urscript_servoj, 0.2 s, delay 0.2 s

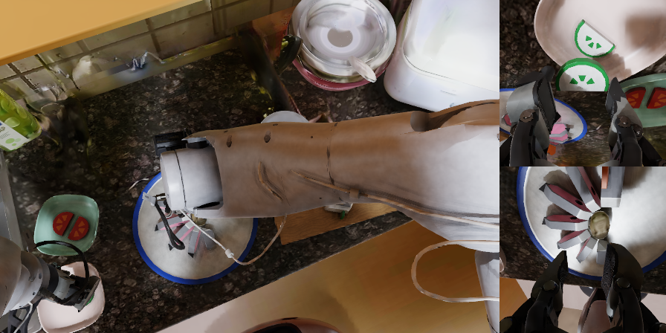R joints 37 -92 -46 -84 100 38 18, 430 42 107, 13 18 -97, -8 -98 -19, 37. L joints -48 -97 106 -104 135 36 2, 373 289 74, -4 -7 -100, 71 70 -8, 49. Camera 238 -5 812, 31 -12 -94, -35 -94 0
servoj([0.6412, -1.6094, -0.8109, -1.4741, 1.7530, 0.6604, 0.3090]) # right
rq_move(177) # right
servoj([-0.8342, -1.6921, 1.8467, -1.8179, 2.3610, 0.6237, 0.0403]) # left
rq_move(152) # left

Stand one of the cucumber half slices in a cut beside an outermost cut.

servoj([0.7019, -1.5064, -0.7918, -1.6015, 1.7909, 0.5474, 0.2033]) # right
rq_move(179) # right
servoj([-0.8735, -1.6351, 1.8147, -1.8045, 1.9998, 0.6360, 0.2517]) # left
rq_move(243) # left
